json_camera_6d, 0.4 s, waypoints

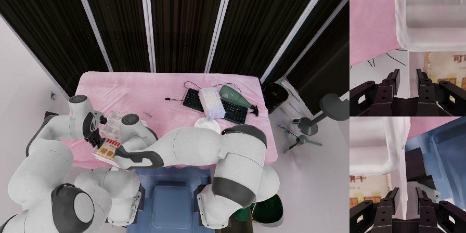R -227 225 975, -16 66 74, 92 38 -13, 25. L -418 153 1000, -7 69 72, 94 28 -18, 25. Camera 1159, 2 -48 -88
{"right": {"position": [-0.227, 0.225, 0.975], "rotation": [0.364, -0.655, 0.663, 0.917, 0.376, -0.132], "gripper": 0.025}, "left": {"position": [-0.418, 0.153, 1.000], "rotation": [0.325, -0.666, 0.672, 0.943, 0.284, -0.175], "gripper": 0.025}}

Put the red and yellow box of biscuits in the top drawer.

{"right": {"position": [-0.236, 0.228, 0.990], "rotation": [0.366, -0.664, 0.652, 0.914, 0.389, -0.117], "gripper": 0.025}, "left": {"position": [-0.410, 0.165, 1.016], "rotation": [0.330, -0.675, 0.660, 0.942, 0.278, -0.187], "gripper": 0.025}}
